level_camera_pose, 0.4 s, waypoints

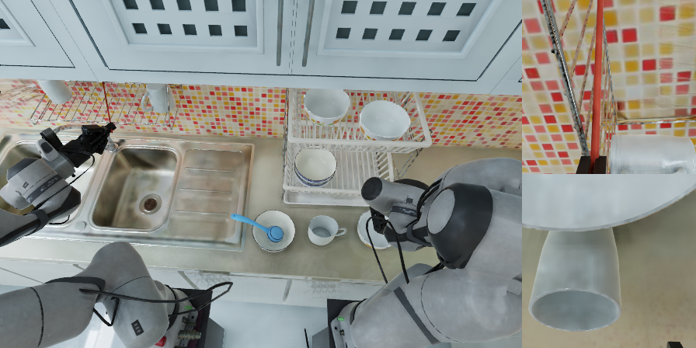R 528 992 410, 68 73 3, 0 -3 100, 88. L -518 784 671, 54 9 84, 11 -99 3, 5. Camera 1105, -1 85 52, 100 2 0
R632748353568573503500497600088 L370696418554509584511401503005

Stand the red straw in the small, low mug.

R630748350567574500500500600088 L372693415555510583511401505000
